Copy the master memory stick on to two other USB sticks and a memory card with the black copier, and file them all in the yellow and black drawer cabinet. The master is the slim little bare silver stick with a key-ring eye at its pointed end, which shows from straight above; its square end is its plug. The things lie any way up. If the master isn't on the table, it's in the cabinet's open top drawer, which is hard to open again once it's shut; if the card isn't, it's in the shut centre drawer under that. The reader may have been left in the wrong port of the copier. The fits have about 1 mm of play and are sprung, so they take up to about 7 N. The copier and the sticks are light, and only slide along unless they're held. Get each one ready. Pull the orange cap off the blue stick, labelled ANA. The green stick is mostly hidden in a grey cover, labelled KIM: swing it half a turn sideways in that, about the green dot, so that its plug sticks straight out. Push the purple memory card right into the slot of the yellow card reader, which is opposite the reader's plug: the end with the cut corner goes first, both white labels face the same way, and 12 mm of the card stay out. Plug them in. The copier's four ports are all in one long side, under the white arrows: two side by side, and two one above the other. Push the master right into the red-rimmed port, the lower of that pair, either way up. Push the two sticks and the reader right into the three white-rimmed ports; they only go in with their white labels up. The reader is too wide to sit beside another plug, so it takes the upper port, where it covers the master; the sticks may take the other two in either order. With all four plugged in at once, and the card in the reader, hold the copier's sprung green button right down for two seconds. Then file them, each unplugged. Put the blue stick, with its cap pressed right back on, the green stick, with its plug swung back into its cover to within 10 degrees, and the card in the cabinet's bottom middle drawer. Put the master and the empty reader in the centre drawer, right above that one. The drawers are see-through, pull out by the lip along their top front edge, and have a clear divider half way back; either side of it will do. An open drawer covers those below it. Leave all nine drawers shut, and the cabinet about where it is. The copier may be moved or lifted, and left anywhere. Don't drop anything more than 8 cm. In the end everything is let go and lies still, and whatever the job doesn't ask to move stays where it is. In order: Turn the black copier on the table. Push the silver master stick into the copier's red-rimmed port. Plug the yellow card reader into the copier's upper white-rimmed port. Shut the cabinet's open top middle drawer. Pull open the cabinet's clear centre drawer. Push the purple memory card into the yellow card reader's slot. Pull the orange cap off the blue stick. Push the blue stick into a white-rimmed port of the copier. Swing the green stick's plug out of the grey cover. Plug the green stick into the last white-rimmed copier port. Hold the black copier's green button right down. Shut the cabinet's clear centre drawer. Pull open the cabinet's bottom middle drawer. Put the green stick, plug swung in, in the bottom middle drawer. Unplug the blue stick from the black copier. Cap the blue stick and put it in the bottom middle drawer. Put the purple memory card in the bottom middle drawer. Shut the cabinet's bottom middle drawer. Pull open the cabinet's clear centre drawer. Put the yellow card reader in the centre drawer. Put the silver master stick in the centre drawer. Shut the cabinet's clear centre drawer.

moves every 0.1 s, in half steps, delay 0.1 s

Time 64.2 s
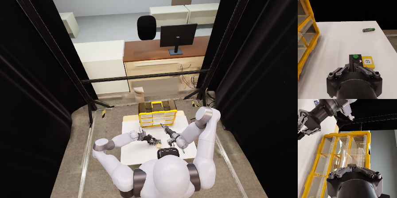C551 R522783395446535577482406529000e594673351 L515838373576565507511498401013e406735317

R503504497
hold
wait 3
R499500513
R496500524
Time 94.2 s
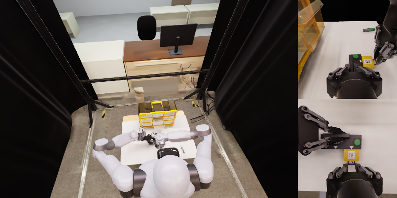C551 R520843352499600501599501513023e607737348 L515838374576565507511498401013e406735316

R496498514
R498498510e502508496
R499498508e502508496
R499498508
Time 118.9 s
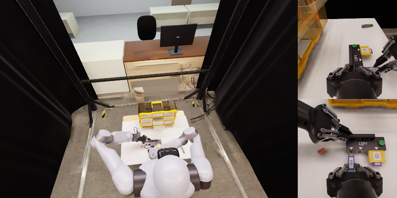C551 R500847352494592540599501512019e587749349 L502838372576565508512498401013e410715327

R496500509
R498498510
R498498510e497488507
R498498506e497488507
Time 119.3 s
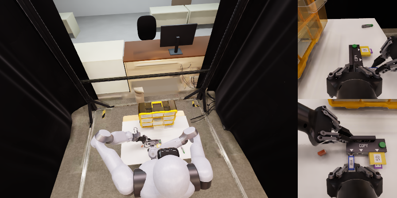C551 R500847353494592540599501512019e587748349 L502838372576565508512498401013e410715327

R498500504
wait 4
R498498506
R497498512
R498498516
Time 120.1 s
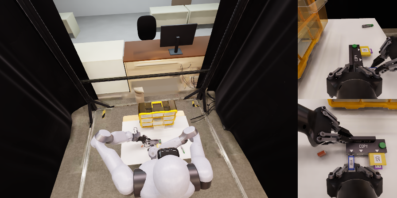C551 R500847354494592540599501513019e586747350 L502838372576565508512498401013e410715327

R499498519
R499498517 L502498496
R501498509 L502498496
R501498507 L503500497
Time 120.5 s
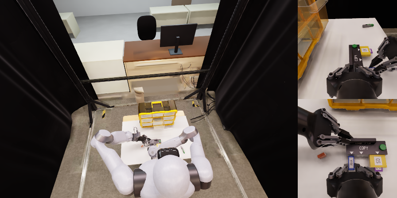C551 R500847356494592540599501513019e586747350 L502838372576565508512499401013e410715327

R501500507 L504500495
R501500507 L502500496
R502500505 L502500494
R502498505 L502500494
R502498505 L502500494
R500500504 L502500494
L502500494
L502500494
R501500503 L502500494
L502500496
R500500504 L502500496
R500500504 L502500494
L502500496
R502500501500500500514 L502500496
R503500499500500500511 L502500496
R502500496500500500508 L501500498500500500514
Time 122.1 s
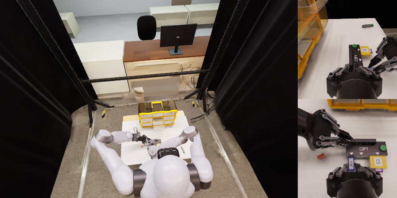C551 R500847357494592540599501512025e587747350 L502838371576565507511498401013e410715327

R498500484 L494498515502498501514
R507472477 L492498514502498501512
R515446469 L494498510
R508452475 L497498507
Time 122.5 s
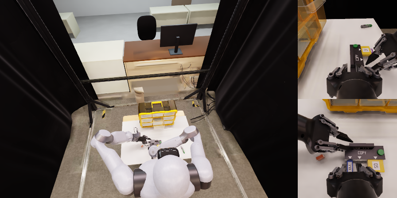C551 R502841356495591541599501511029e589744350 L502838371576565507511498401026e409714326

R526466478 L478484500500496500500
R554470479497494501500 L460470492
R562470480497494501500 L453466487499496502500
R561478478497494501500e557456498 L462474478498488506506
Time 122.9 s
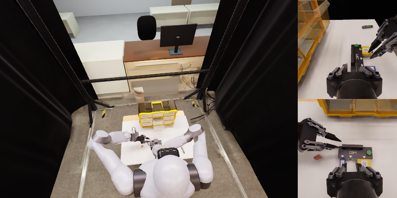C551 R511835355493591540599502513029e599738350 L496833371575565510514498401026e405711322

R563486479498494499500e557458493 L467482469497480507506
R568492478498494499500 L476486460496480505500
R566496477498494499500 L477486460496478505500e458486444
R570500477498494499500 L475486461497476507500e458488439
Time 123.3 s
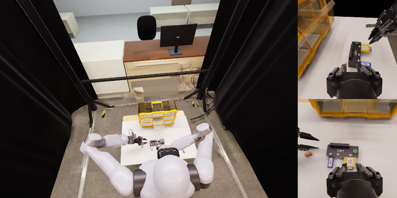C551 R523832354492591541599502515029e610732348 L489831367570569519528498404031e398706315

R566500477497494501500 L479482461495478507500
R568500476496494498500 L481482462496478505500
R570500477496494498500 L477484462498476506500
R568502478 L476488458495478507500
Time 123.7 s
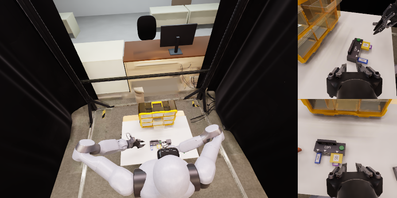C551 R537832353491591541598501518029e624726341 L483828361562573530544499410031e392703304

R570502477498496499500e574480436 L492490473497488503500
R569502479497494501500e576480426 L502494490
R569504475496496500500
R568504476498496499500
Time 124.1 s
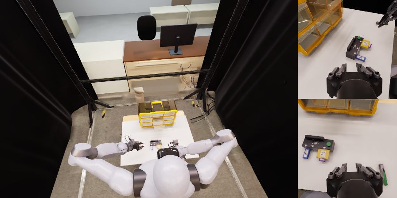C551 R552832352490591540598501521029e639720328 L481827357558574533551498414031e389702298

R566504477
R566506477496496500500
R564510481496496500500e549480414
R566516482497496501500e542484414
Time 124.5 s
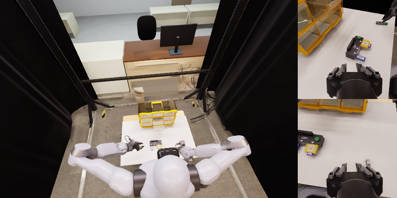C551 R565833350489591540597501524029e650714314 L481827357558575533551498414031e389702298

R562520482
R537514483
R524516488
R521520487498496499500
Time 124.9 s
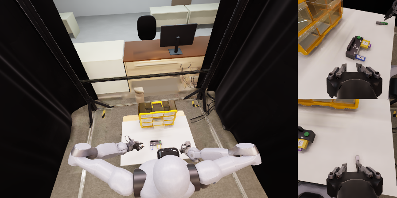C551 R576835349488591540597502525029e655711301 L481827357558575533551498414031e389702298

R528522485
R520520484
R515516485
R511514485
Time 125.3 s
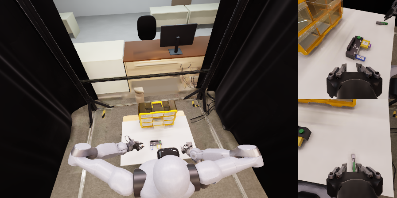C551 R581838349488591540597501526029e656711298 L481827357558575533551498414031e389702298

R511514485
R510514487
R510512487
R508510486497498501500
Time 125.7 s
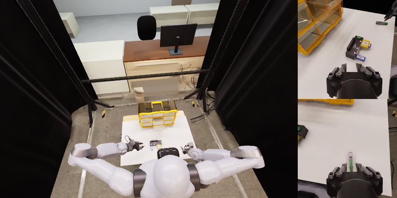C551 R583840349488591540597501526029e657711297 L481827357558575533551498414031e389702298

R502508486
R499506487
R495504487
R495504487
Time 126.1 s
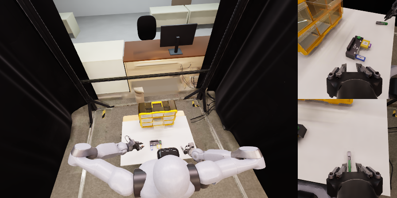C551 R585841348488591540596501526029e657710296 L481827357558575533551498414031e389702298

R495504487
R495504487
R494504489
R494502493
R497500497
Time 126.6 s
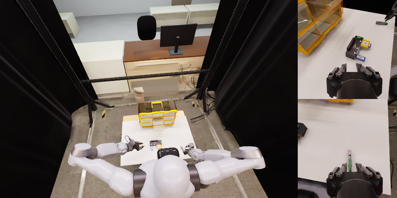C551 R584841347488591539596501527029e657711296 L481827357558575533551498414031e389702298

hold
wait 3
R498512504
R497520507
R501524509
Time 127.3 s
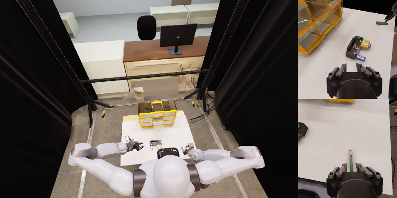C551 R583843348487591539596502527029e656711298 L481827357558575533551498414031e389702298

R503520508
R501516507500500500491
R501514509500500500491
R502514510501500498493
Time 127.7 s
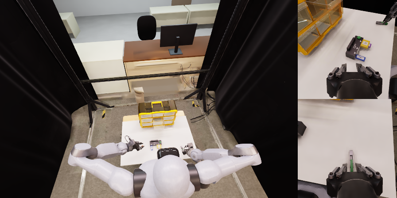C551 R583846349487591539596502527022e655713302 L481827357558575533551498414031e389702298

R501510507
R502508505
R502508505
R502506505500500500480
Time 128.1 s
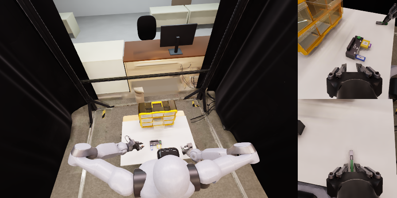C551 R583848349487591539596502527020e654714304 L481827357558575533551498414031e389702298

R503502503500500500480
R503500503500500500489
R503500503500500500490
R505500504501500498490
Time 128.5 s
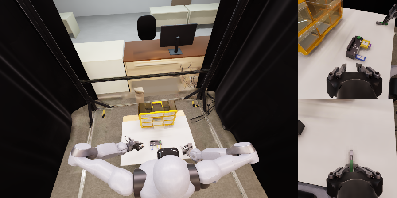C551 R582848349487591538596502527011e654714304 L481827357558575533551498414031e389702298

R503500503
hold
hold
hold
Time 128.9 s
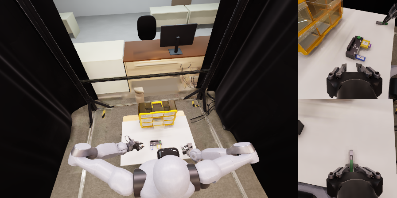C551 R583848349488591539596502527011e654714304 L481827357558575533551498414031e389702299

hold
R492474503504496500490 L514496497484502502500
R484448502507490499490 L529492497467504506500
R461456501515480500490 L541482511465506507500
R445476503520472498490 L538482512466504508500
R441492495519470495490 L537486509465504507500
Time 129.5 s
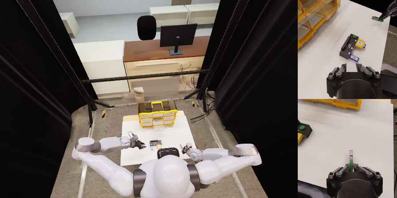C551 R579841352485588545593497537011e655713302 L487826355555582513550480416031e394699308

R439494496521468496490 L538486507465504505500e547492565
R440494494521468496490e489528521 L536486513466504508500e555494566
R443494496521470496490e489530517 L537488509465504507500
R444494499521470496490 L539488510465504507500
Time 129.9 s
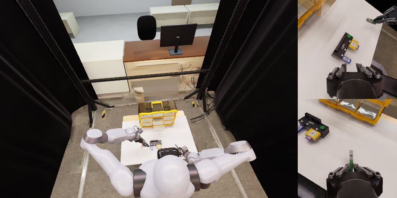C551 R566839353476579556580484558011e652718309 L496823354551585485549457424031e406696323

R444494500521468496490 L535492510465502507500
R446496499519468495490 L521496511481502503500e569476553
R447496497520470493490 L505500513e550464531
R446496499522470494490 L488504504
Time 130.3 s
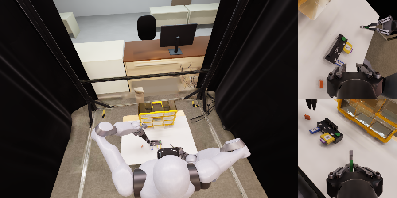C551 R554837354465571562564470570011e648722314 L501822355548583471549447431031e418694333

R445496497521468496490e484526517 L495502502
R450496501522470494490e486524514 Le527478513
R449494503522470494490 Le534472516
R445492503521468496490 L495502502
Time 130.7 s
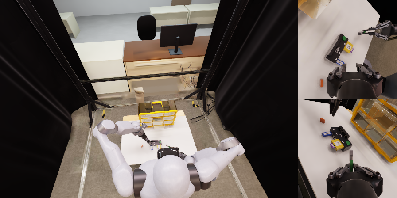C551 R543835355453562563546456577011e644727319 L500822355548583471549447431031e422690335

R447496502521470496490 L497500503
R448494505524470495490 L500500500e528478511
R446494504522468494490 Le535474515
R448494505522468494490e481512520
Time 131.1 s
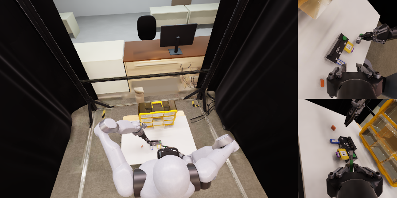C551 R532834356441554561526442577011e639730325 L500822355548583471549447431031e424687336

R448492506524470495490e482512518
R448494505524470495490
R445492501522468494490 Le528482510
R471496503512482496490 Le530480510
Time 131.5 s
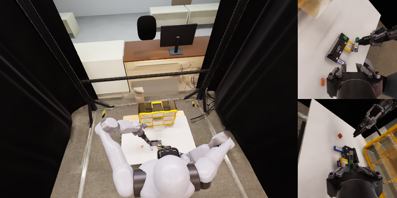C551 R520832356430546554507429570011e634731330 L500822355549583471550447431031e427686337

R472496504512486498490
R468496500514482497490
R464494503514480497490
R482498501508488497490e496502505
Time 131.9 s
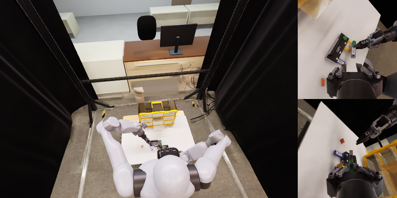C551 R514831357425543550498423563011e631731334 L500822355548583471550447431031e430684338

R487498501507490499490e498502499 Le521488507
R485496500507490499490 Le521488507
R483498499507490499490
R483496499507492499490
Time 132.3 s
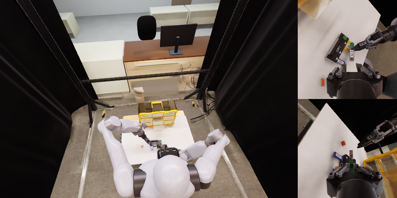C551 R512831358423542547493420560011e629731335 L500822355548583471550447431031e431682338

R486498498505492498490
R484496498505490498490
R485498500506492500490
R492500499
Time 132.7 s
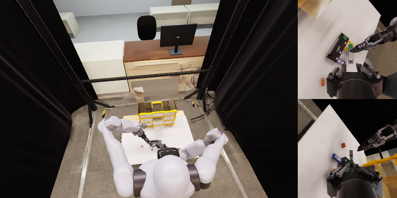C551 R508830358420540545489417555011e627731337 L500822355548583471550447431031e431682338

hold
R500500496
R500500496
R500500496
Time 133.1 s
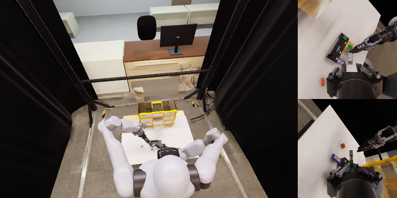C551 R508830358420540544489417554011e627731338 L500822355548583471550447431031e432683339

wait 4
L505510498
L510520496
L510522496499500502500
L510518498
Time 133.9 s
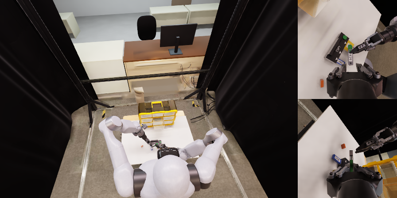C551 R508830358420540544489417554011e627731338 L501824354548583471550447431031e433684339

L506512500
L505512498500502500496
L506512500
L509514499
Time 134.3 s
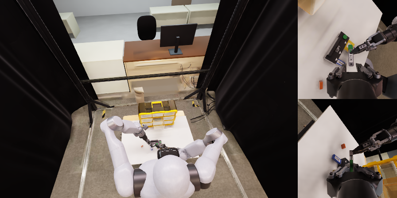C551 R508830358420540544489417554011e627731338 L502827353547583470550447431030e434686341

L507512499
L504506500502500501480
L504502502502498501480
L504500500500500500486
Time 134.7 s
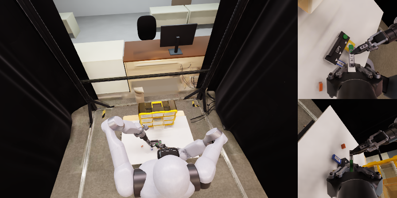C551 R508830358420540544489417554011e627731338 L503829353547583471550448431018e435687341

L501500503500500500491
L501500503500500500491
L501500503500500500491
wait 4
R500500500500500500516
R500500500500500500516
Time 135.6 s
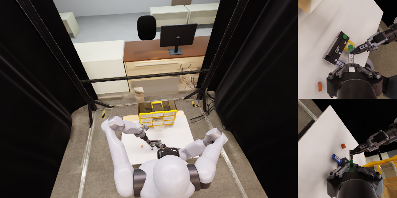C551 R508830358420540544489417554012e627731338 L503829353547583471550448431018e435687341

R501498498500500500513
hold
R527488487497498497500
R549480475495498496500
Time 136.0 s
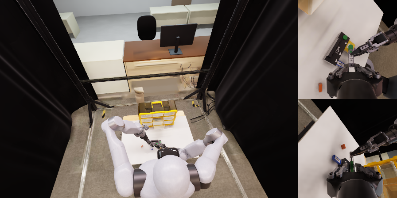C551 R509830357420540544488417555026e627730337 L503829354547583471550448431018e435687341

R537482483
R514492486485494494500 L500502489515500506490
R509496489475488487500 L501502481529500514490
R510490496473488487493 L506496464531500515490e477470482
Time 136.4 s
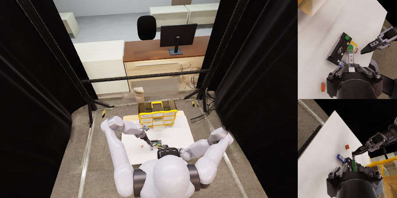C551 R515828352420548536482423561026e633723335 L503830354543587479552456427018e434685341

R507492494473486487493e512452496 L509496463531502515490e480482485
R507492494473486487489e508458497 L512494462531502513490
R507490499473488487493 L515494465533502514490
R507492499472488484491 L512498462531502515490
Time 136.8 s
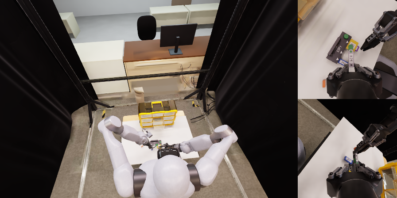C551 R517828349423562516468441574016e634713335 L503830350532595502556483419018e433682339

R506494502476488486495 L512498462527502513490
R503494508486492492500 L509500469516502509490e501528509
R504498506488494493492 L507500473512502507490e492536508
R504498500484494491493 L506500485518498508490
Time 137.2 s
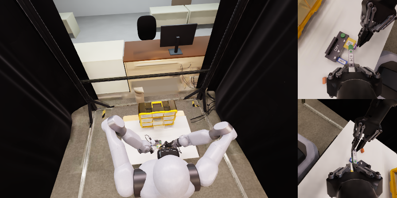C551 R518827347428570499457457579006e631707338 L504829346523595520556503418018e437684341

R503496503484492491500e489492511 L510500476518500508490
R504498506490496494500e493498506 L509502478511502505490
R502498505486494492500 L506502485e483530499
R508498492475488487500 L502500496e470526494
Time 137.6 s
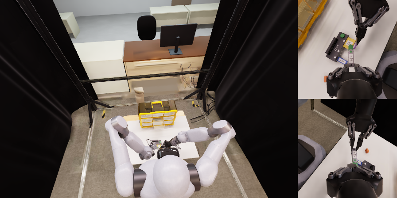C551 R519827345433573487451469581000e629705340 L505829343519594530556515419018e439690344

R503496508486492492500
R500498515
R502500505
hold
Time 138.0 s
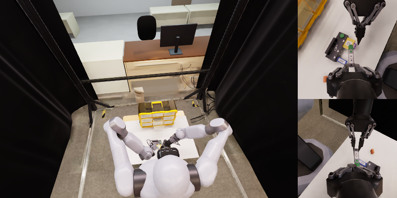C551 R520827345437574478446478581000e625704343 L505829343519594530556515419018e436692343

R500500504
R500500504
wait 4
R492524503
R483548504
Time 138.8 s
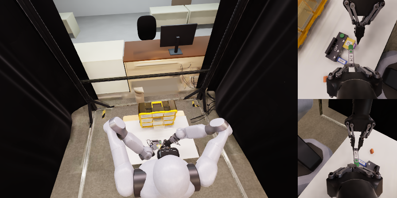C551 R519827345437574478446478581000e624704344 L505829343519594530556515419018e436693343

R482538512
R484514522
R483498532498500499500
R480496526495500496500
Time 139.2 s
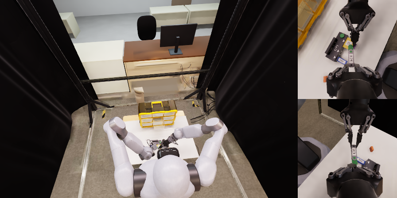C551 R516833348437575477446479581000e619708347 L505829343519594530556515419018e436693343

R473494523489500491500
R469492517483498489500e458510524
R464490509481496488500e456512523
R464494498480498485500
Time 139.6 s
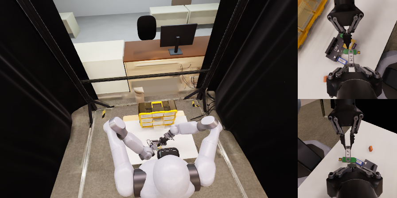C551 R511831351444576467443494582000e611708352 L505829342519594530556515419018e436693343

R469496485480498485500
R476498479479498487500
R488498478485498489500
R495498481492498494500
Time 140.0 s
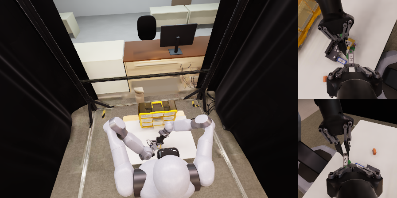C551 R507830348452576457442509581000e603710355 L505829342519594530556515419018e436693343

R502498484
R505500487
R504502491
R503502493
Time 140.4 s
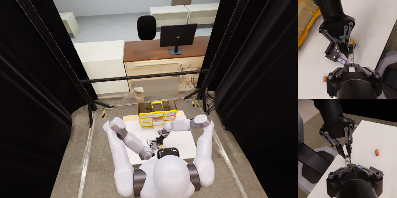C551 R506830346453576455442512581000e601710356 L505829342519594530556515419018e436693343

R497500503
R491498511
R491498511
R494480510e508500497
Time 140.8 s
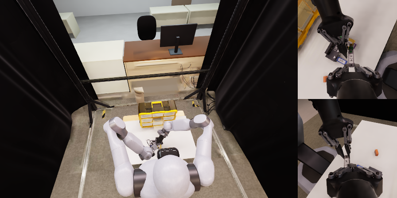C551 R506830347453576455442513581000e601710356 L505829342519594530556515419018e436693343

R495462511e515490495
R496472509
R497488503
R500500496
